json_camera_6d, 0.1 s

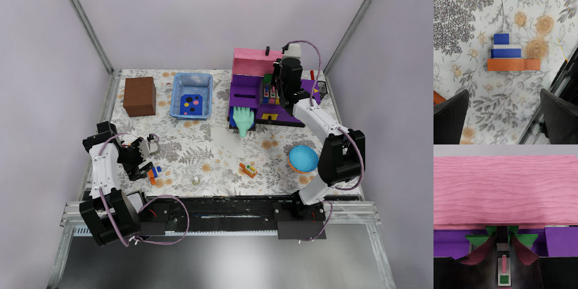R 248 -291 932, 8 -73 67, 100 9 -2, 12. L -289 85 900, 43 22 87, 41 81 -41, 82. Camera 940, 2 -47 -88
{"right": {"position": [0.248, -0.291, 0.932], "rotation": [0.042, -0.674, -0.738, 0.996, 0.086, -0.021], "gripper": 0.012}, "left": {"position": [-0.289, 0.085, 0.900], "rotation": [0.802, -0.539, -0.257, 0.413, 0.812, -0.413], "gripper": 0.082}}

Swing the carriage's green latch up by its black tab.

{"right": {"position": [0.251, -0.304, 0.936], "rotation": [0.042, -0.672, -0.740, 0.996, 0.086, -0.021], "gripper": 0.005}, "left": {"position": [-0.289, 0.085, 0.900], "rotation": [0.802, -0.539, -0.256, 0.414, 0.812, -0.412], "gripper": 0.081}}
